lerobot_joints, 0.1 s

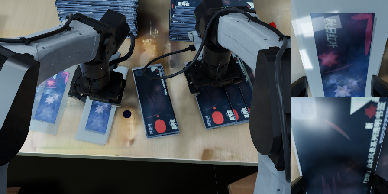R joints 10 122 87 -55 7 -6, 393 -187 23, 2 -13 -99, 26 -96 13, 75. L joints -24 119 82 -54 -1 -15, 344 80 19, -1 1 -100, -15 -99 -1, 71. Camera -1 -7 714, 46 -3 -89, 3 -100 5
{"right_j1.pos": 9.5, "right_j2.pos": 121.9, "right_j3.pos": 87.1, "right_j4.pos": -55.4, "right_j5.pos": 7.4, "right_j6.pos": -5.8, "right_grip.pos": 76, "left_j1.pos": -23.8, "left_j2.pos": 118.9, "left_j3.pos": 82.0, "left_j4.pos": -54.0, "left_j5.pos": -0.6, "left_j6.pos": -15.0, "left_grip.pos": 72}

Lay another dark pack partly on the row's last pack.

{"right_j1.pos": 9.2, "right_j2.pos": 122.0, "right_j3.pos": 87.3, "right_j4.pos": -55.2, "right_j5.pos": 8.1, "right_j6.pos": -6.4, "right_grip.pos": 70, "left_j1.pos": -24.2, "left_j2.pos": 118.9, "left_j3.pos": 81.8, "left_j4.pos": -54.0, "left_j5.pos": 0.2, "left_j6.pos": -15.5, "left_grip.pos": 72}
